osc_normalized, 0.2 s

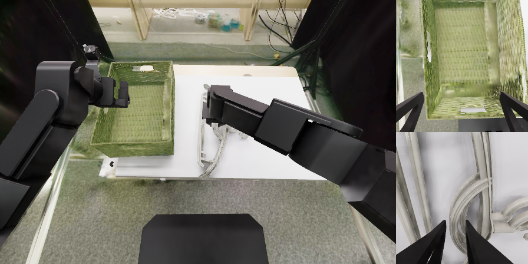R 583 -44 42, 1 0 -100, -7 -100 0, 25. L 545 273 231, 44 0 -90, 0 -100 0, 99. Base. Camera 216 26 620, 50 -1 -87, -1 -100 0

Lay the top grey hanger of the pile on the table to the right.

[0.000, 0.000, 0.000, 0.000, 0.000, 0.000, 1.00, 0.000, 0.000, 0.000, 0.000, 0.000, 0.000, -0.98, 0.000, 0.000, 0.000]
